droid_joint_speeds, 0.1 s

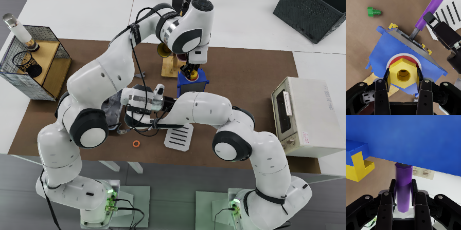R joints 35 49 34 -72 -52 45 58, 402 -73 147, 1 -94 -33, 13 -33 94, 26. L joints -13 30 -45 -67 20 89 82, 516 -51 286, -1 -1 -100, -74 67 0, 43. Camera -40 12 1045, 41 1 -91, 6 -100 1

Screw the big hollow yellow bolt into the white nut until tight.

[0.00, 0.00, 0.00, 0.00, 0.01, 0.00, 0.01, 1.00, 0.03, 0.01, -0.05, 0.00, 0.03, -0.01, 0.56, 0.96]
